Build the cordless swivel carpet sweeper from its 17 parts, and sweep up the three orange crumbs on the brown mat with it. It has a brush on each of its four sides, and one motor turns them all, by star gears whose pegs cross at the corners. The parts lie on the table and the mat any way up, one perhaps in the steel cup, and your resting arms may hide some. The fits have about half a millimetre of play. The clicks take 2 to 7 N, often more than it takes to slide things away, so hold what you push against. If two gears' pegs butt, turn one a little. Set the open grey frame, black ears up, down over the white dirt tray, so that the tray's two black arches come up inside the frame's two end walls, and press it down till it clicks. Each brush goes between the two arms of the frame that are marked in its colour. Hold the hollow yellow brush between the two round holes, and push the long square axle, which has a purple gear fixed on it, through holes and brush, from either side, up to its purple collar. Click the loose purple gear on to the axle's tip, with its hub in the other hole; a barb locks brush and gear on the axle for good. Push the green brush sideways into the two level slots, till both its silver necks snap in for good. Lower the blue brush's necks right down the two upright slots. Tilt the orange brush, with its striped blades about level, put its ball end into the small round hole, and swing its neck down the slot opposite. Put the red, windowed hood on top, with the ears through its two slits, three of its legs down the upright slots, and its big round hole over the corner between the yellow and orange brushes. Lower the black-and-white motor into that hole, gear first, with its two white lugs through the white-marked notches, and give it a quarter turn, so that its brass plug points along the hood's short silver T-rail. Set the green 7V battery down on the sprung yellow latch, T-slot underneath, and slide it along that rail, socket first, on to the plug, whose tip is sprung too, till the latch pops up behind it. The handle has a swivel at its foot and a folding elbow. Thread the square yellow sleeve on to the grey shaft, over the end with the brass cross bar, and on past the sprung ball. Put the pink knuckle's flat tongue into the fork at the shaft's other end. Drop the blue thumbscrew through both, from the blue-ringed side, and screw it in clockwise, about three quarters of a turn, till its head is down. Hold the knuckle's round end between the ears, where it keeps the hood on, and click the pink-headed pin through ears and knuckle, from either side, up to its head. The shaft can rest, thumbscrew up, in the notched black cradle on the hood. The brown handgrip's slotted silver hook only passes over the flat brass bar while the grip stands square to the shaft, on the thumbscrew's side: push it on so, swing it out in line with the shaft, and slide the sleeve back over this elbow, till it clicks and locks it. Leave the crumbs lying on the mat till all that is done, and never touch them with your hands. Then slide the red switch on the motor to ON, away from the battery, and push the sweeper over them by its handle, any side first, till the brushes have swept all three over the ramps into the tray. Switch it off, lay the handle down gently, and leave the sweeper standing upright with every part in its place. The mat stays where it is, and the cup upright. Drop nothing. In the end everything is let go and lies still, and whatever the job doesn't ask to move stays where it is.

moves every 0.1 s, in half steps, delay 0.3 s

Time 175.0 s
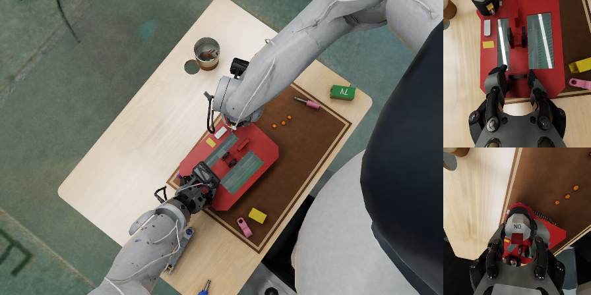C580 R512753318502598517594503467050e564646342 L492761274548566558571510430039e463646207

R500500500500540500490
R500500500500540500490
R500500500500522500490
hold
